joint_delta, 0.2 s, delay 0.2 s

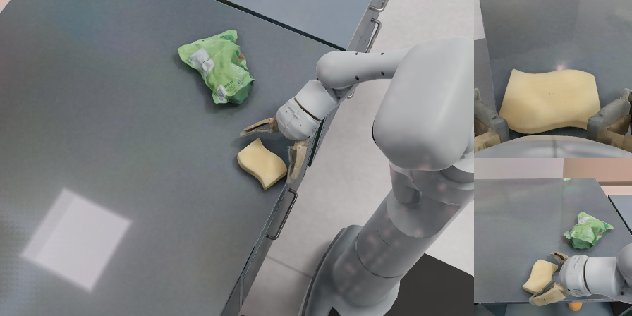R joints -19 -8 39 120 72 45 -94, 354 12 348, 30 79 -54, 94 -35 1, 137. Camera 163 523 1602, 18 -35 -92, -89 -46 0

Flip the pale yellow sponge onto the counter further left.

R430584529557771558190496
